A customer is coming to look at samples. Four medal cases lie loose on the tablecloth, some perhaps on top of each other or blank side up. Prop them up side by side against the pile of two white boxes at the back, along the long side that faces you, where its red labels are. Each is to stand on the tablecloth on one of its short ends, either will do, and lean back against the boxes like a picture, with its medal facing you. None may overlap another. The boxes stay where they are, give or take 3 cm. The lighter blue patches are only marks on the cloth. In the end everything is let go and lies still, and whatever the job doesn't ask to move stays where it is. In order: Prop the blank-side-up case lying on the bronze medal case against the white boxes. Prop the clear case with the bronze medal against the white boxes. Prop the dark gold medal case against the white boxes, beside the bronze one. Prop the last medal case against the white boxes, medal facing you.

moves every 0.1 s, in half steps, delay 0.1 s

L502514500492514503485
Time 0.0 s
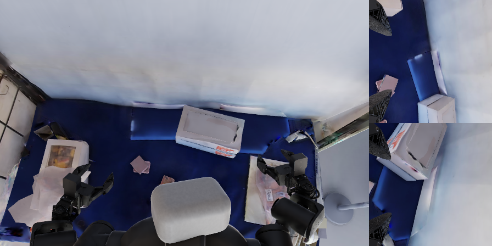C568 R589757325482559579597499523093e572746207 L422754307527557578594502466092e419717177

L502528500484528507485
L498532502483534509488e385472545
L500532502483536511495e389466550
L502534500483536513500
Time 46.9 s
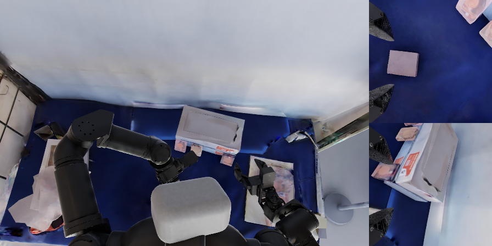C568 R568774319483557580598500521078e613711192 L484795296494600496557500418077e426679310

L491514491495506508500
L491512493496504506500
L493510492496506506500
L493510492494504506500
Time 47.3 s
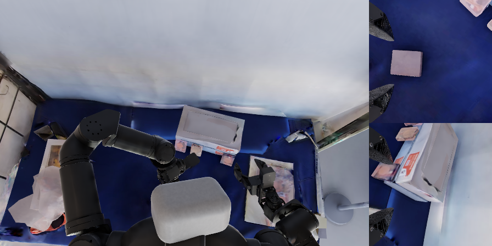C568 R568774319483557580598500521078e613711192 L483797294489599494554501416077e430680310

L495510490494504506500
L493510492496504506500e508520499
L498506494e502520498
L502504496
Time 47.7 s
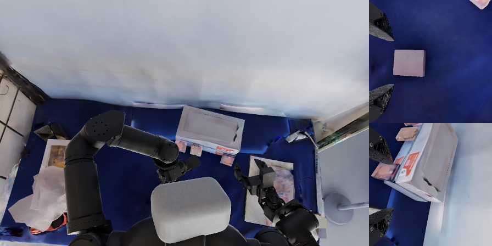C568 R568774319483557580598500521078e613711192 L481798293485599492551500414077e433682311

hold
hold
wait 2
L496526502500502500500
L490552501500506500500
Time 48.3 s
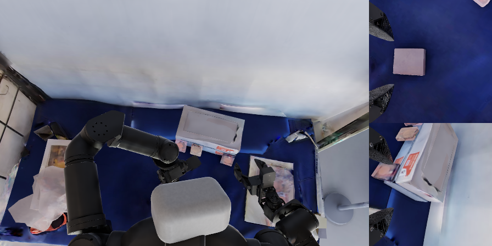C568 R568774319483557580598500521078e613711192 L482800294486599492551501414077e433685310

L487554493
L491544489
L495532492
L498522494e493530492
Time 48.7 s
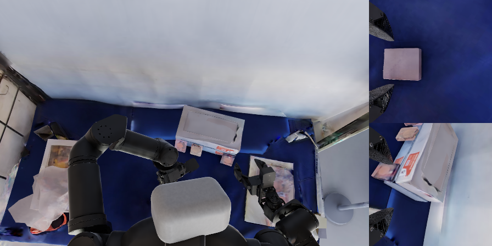C568 R568774319483557580598500521078e613711192 L480809293485599492549500413077e433690310

L500512496498500500460e494522494
L502504498498498500460
L502500500500500500460
L502500498500500500460
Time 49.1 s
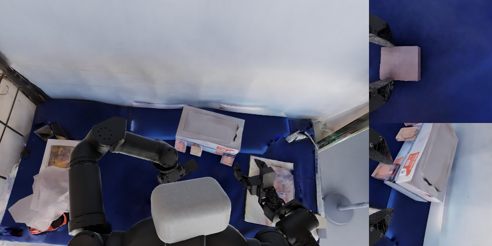C568 R568774319483557580598500521078e613711192 L479811292485598491550500413055e433693309

L502500498500500498460
L502500498500500498460
L502484498
L504468498
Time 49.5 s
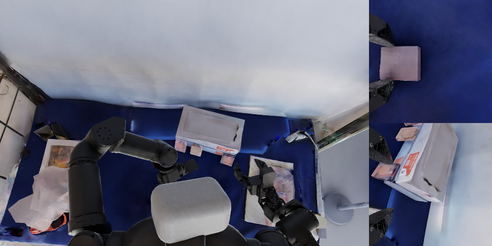C568 R568774319483557580598500521078e613711192 L479810292485598491550500413055e430691309

L504442502507508487490
L504426502514514475490
L502450498509508481490
L502482498502502494490
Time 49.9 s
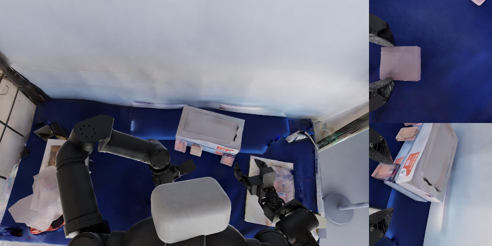C568 R568774319483557580598500521078e613710192 L479799292495600498545500410055e423686308

hold
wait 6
R484490495500494500500 L504486502505510488490
R467482488502488500500 L506474504510518475490
R459478485502482500500 L506468502510520471490
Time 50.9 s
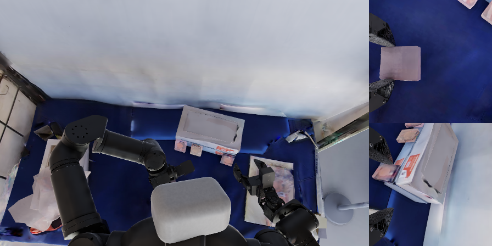C568 R565773318480556580597500525078e614709192 L481797294505600502538500407055e416685306

R461480485502482500500 L510470501508520473490
R461478487502484500500 L514470505508520473490
R459478485502484500500 L515472507508520471490
R459480485502482500500 L515474509506520469490
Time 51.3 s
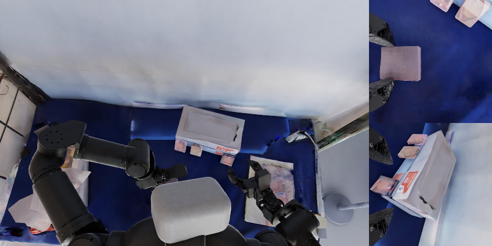C568 R557769315470556578593500536078e616706193 L484791295526596506522500403055e402683299

R459480487502482500500 L517476509504520470490
R459480487502482500500 L517478509504520472490
R459480487502482500500 L517482509502518472490
R459480487502484500500 L517482509500518472490
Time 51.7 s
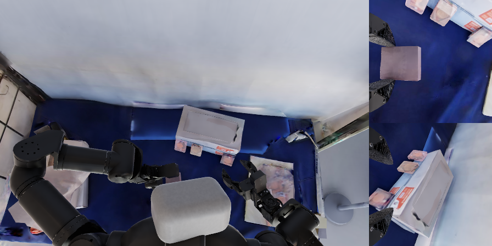C568 R548765312460555574588500547078e619704195 L489786298548588503506500400055e391682289

R459480487502484500500 L515484511500518472490
R457480487502482502500 L513486515498518470490
R457480489502482502500 L513490515496518470490
R457480489504482502500 L511492515496518472490
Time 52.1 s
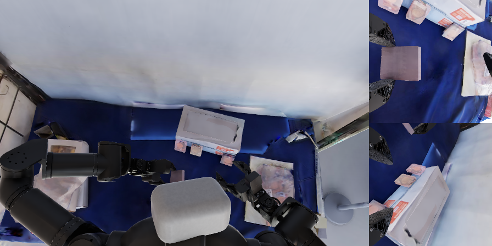C568 R540761309452554569582500557078e621702199 L494781300566575494490500401055e385684283

R455482487502482502500 L513492515496518472490
R455484489502484500500 L515492517494518472490
R455480489502482500500 L517492517492520475490
R453482489502482502500 L519490519492520475490
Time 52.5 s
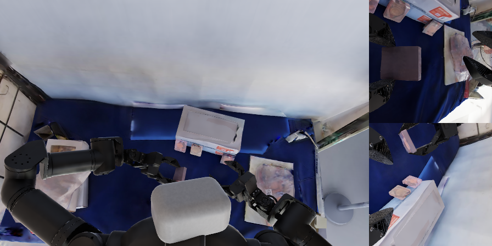C568 R532758307443553563574500567078e624702204 L498777303578559479475500403055e387688284

R455484491502482502500 L520490521492520473490
R453486491502482502500 L519492519490520473490
R453486493502482502500 L519492519490518473490
R472492496500490502500 L511498513495510484490
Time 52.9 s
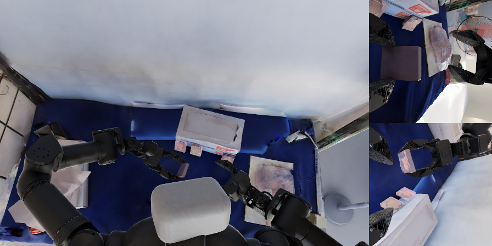C568 R522756305435551556566500576078e626702212 L503774306584540463460501408055e394695290

R476494500502492500500e508498533 L511500511493508488490
R474498500500490500500e507504538 L513490509491512485490
R474496500500490500500 L515494511493512484490
R484498501502494500500 L509498507495506490490
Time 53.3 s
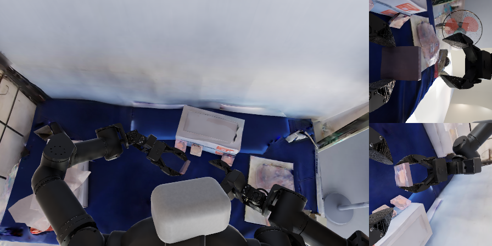C568 R517755305432551553561500579078e627703218 L505772308584529455452500412055e401702293

R486498503502494502500 L506498506495504492490
R486502505 L504494504495506492490
R488504507500496500500 L506494504495506492490
R488502505500494500500 L506494504495504492490
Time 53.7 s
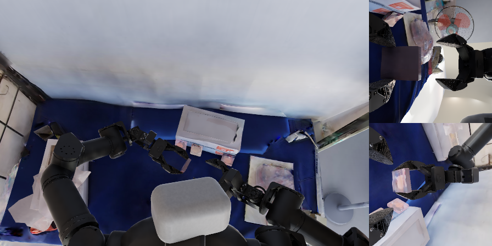C568 R514755305429550550558500582078e626707220 L506771309583523450449500414055e406706294

R490502507 L504496502496504494490
R490502505502496500500 L504496502496504494490
R490502505e499504514 L504494504495504492490
R494502504e501500512 L504498502498504494490
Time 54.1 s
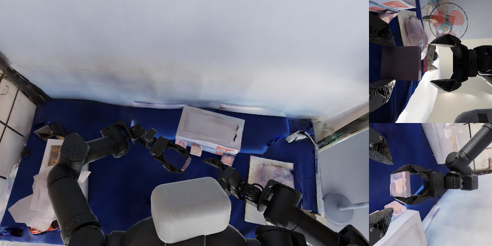C568 R512756306428550548556500583078e625709221 L506769309583518446446500416055e409709295

hold
hold
hold
hold
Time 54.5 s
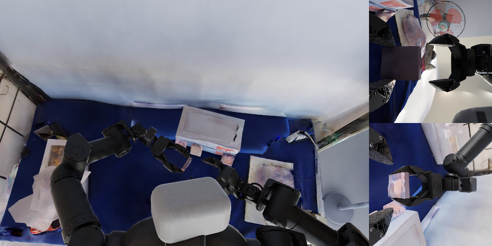C568 R512756306428550548555499583078e624711223 L507769309582517446445501417055e410710295

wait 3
R487510509
R475516518
R469512520500498502500
R475508516
R481506513
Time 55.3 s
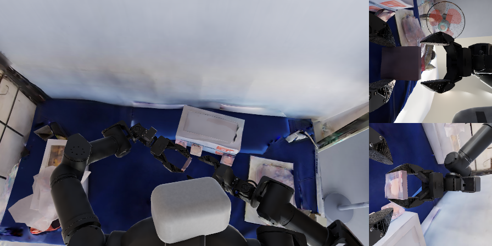C568 R508759309428550548555500583078e621718225 L507769309582517446445501417055e410710295

R485506509
R487504509
R488506507
R490504507
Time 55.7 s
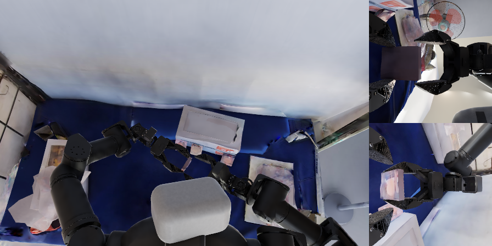C568 R505761311428550548555500584078e618722227 L507769309582517446445501417055e410710295

R490504505
R490504507
R492502505
R496500502500500500460
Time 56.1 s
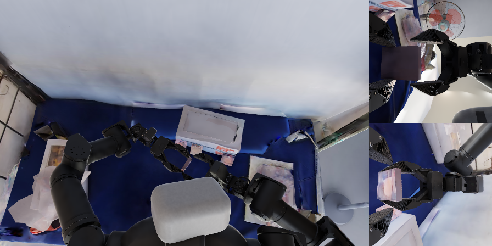C568 R504762312428550548555500584078e616724228 L507769309582517446445501417055e410710295

R498498500500500500460
R498498500500500502460
R498498502502500502460
R498498502502500500460
